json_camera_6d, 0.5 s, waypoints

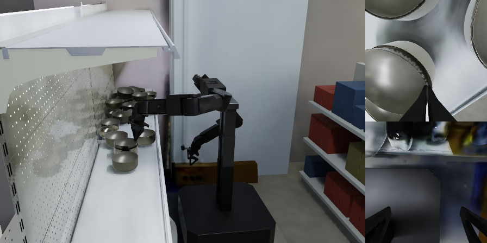R 55 300 2555, -34 90 28, -13 -35 93, 99. L -255 94 1818, -21 96 20, 81 6 58, 2. Base. Camera 795, 0 -94 -34
{"right": {"position": [0.055, 0.300, 2.555], "rotation": [-0.930, -0.282, -0.238, -0.133, -0.345, 0.929], "gripper": 0.099}, "left": {"position": [-0.255, 0.094, 1.818], "rotation": [-0.547, -0.281, 0.788, 0.810, 0.058, 0.583], "gripper": 0.002}, "base": [0.000, 0.000, 0.000]}

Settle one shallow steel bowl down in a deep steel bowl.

{"right": {"position": [0.055, 0.300, 2.555], "rotation": [-0.929, -0.282, -0.239, -0.133, -0.346, 0.929], "gripper": 0.099}, "left": {"position": [-0.255, 0.094, 1.819], "rotation": [-0.547, -0.281, 0.788, 0.810, 0.058, 0.583], "gripper": 0.030}, "base": [0.000, 0.000, 0.000]}
